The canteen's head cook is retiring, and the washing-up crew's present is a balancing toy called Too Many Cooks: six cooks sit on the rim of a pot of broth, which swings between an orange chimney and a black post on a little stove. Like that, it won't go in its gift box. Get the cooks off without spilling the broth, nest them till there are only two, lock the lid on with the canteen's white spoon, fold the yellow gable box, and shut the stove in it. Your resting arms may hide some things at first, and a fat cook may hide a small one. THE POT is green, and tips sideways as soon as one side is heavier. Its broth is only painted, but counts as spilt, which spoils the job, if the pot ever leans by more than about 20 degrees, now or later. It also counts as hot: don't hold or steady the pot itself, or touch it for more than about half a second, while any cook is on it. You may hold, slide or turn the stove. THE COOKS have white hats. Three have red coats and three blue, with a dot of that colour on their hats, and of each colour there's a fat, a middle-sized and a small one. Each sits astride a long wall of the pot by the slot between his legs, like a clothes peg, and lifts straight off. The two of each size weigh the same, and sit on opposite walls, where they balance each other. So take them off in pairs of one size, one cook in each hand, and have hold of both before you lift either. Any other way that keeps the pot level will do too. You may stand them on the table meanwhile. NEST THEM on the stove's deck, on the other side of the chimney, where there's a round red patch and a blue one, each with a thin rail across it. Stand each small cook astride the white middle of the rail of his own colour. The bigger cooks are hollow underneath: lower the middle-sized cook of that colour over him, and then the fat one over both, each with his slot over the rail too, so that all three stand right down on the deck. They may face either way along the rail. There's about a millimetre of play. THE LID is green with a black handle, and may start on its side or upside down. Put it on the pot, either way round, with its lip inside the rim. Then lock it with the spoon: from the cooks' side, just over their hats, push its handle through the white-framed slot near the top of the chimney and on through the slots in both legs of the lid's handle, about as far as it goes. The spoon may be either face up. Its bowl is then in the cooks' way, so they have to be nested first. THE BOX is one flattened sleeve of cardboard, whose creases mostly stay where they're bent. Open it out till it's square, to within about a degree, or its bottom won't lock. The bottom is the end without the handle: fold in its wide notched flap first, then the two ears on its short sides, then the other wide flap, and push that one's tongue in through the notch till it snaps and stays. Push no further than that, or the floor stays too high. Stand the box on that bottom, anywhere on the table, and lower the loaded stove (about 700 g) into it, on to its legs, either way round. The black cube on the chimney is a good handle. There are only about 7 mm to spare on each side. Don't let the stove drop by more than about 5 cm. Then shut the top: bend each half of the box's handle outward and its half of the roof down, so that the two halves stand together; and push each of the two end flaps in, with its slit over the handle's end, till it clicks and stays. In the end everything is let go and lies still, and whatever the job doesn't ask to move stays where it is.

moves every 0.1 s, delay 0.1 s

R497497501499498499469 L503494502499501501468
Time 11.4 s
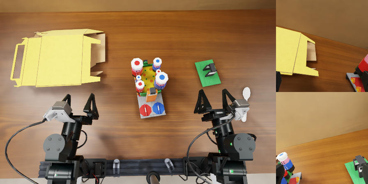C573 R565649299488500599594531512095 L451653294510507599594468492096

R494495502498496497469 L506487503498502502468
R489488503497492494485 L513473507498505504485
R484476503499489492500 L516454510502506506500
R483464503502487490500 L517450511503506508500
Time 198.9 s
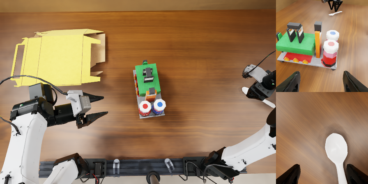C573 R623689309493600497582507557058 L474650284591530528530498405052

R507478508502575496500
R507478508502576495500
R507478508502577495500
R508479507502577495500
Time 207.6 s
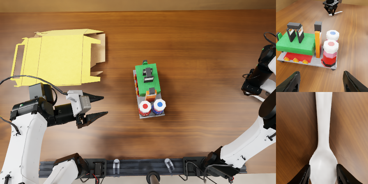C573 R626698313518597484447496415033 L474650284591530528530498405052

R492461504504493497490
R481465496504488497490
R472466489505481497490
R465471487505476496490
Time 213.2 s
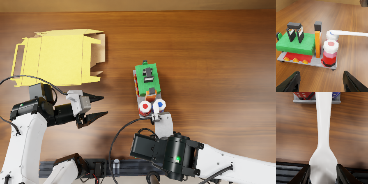C573 R522665258502597526599495514033 L474650284591530528530498405052

R492487506504500505490
R492487506504500505490
R492487506504500505490
R495489505504500504490
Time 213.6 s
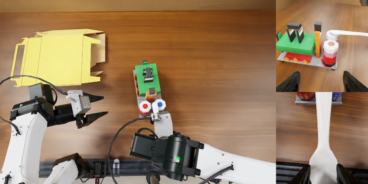C573 R521664258500596526599496514033 L474650284591530528530498405052

R498493504503500502490
R499495502502500502490
R499496501
R500497500
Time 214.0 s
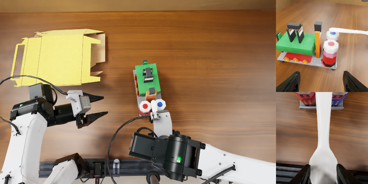C573 R520663260499596529599497513033 L474650284591530528530498405052

R500498500
hold
hold
hold
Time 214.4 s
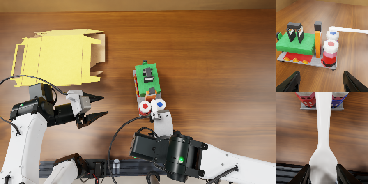C573 R520662260497596529599499514033 L474650284591530528530498405052

R500501500
R500502501
R500505503
R500508506
R501510506
R504513504499500497490
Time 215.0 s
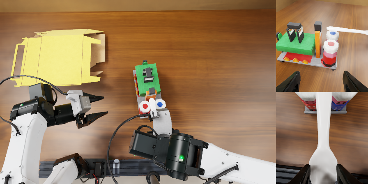C573 R518662261494595530599502513033 L474650284591530528530498405052

R506515502499500496490
R507517502498500495490
R508519503498500495490
R507519502498500494490
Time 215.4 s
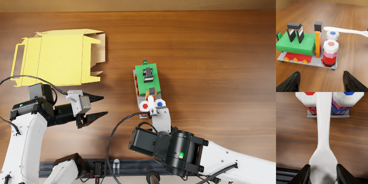C573 R517662263492595531599504513033 L474650284591530528530498405052

R508518499498499494490
R508516498497500494490
R509516497497500494490
R509515497497500494490
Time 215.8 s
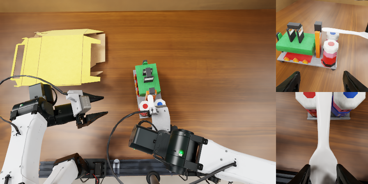C573 R517663264492595532599504513033 L474650284591530528530498405052

R508515497497500494490
R506512497498500495490
R504508498498500497490
R502504498
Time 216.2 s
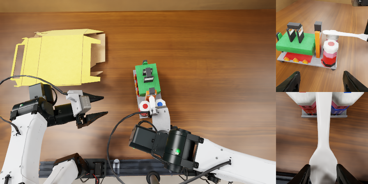C573 R519666264496595530599500513033 L474650284591530528530498405052

R501502498
R500501498
hold
hold
hold
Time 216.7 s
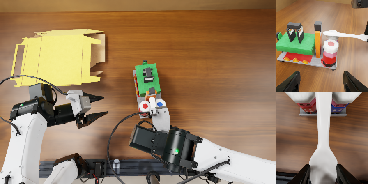C573 R519667264497595530599499513033 L474650284591530528530498405052

hold
R500500501
R500501501
R500501503
R501502505499500500490
R500502508
R499502509
R498501510
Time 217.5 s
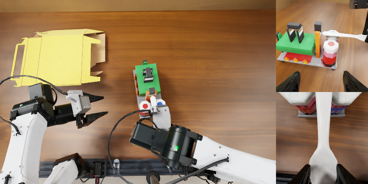C573 R520667265498596528599499512033 L474650284591530528530498405052

R497500510
R497499511
R496499513
R495498516
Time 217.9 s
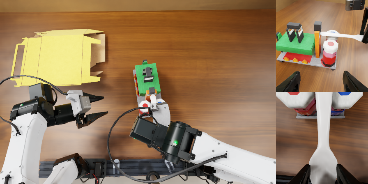C573 R520668267498596527599498513033 L474650284591530528530498405052

R495497517
R494496517
R494494517503499501490
R494493516503500501490
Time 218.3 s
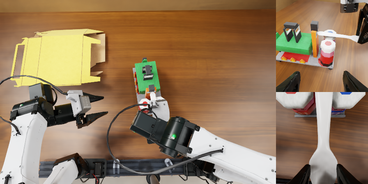C573 R520670269499597525599497514033 L474650284591530528530498405052

R493491517504500502490
R492491518504500503490
R492490517504500503490
R492490515504500503490
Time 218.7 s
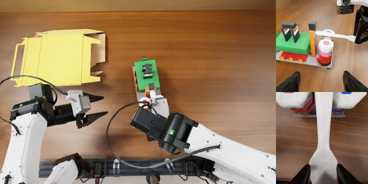C573 R520670271500597524599496514033 L474650284591530528530498405052

R492490512504501503490
R492490511504501503490
R492490510504500503490
R492490509504500503490
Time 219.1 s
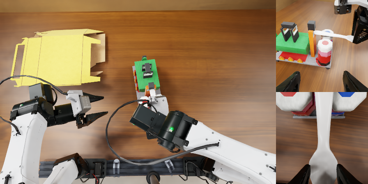C573 R520670272500597524599497514033 L474650284591530528530498405052

R494491507504500502490
R497494505
R498495504
R499495504
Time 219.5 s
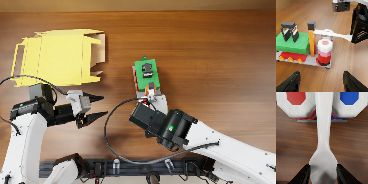C573 R518669274498597526599498514033 L474650284591530528530498405052

R499495503
R499495502
R500495500501500501490
R501494496
R502493493499500500490
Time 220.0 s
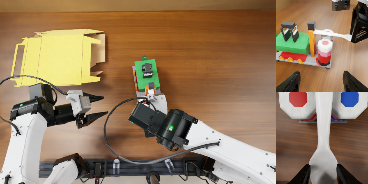C573 R518668274498596526599498514033 L474650284591530528530498405052

R503493490498500500490
R503493488
R502494486497500501490
R502493486497500502490
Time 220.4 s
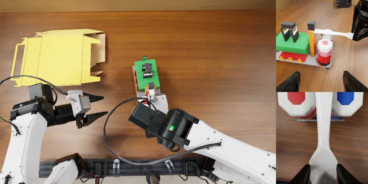C573 R519667273500597525599496514033 L474650284591530528530498405052

R501493487497500503490
R500493485497500504490
R500492484497500504490
R500493484496500504490
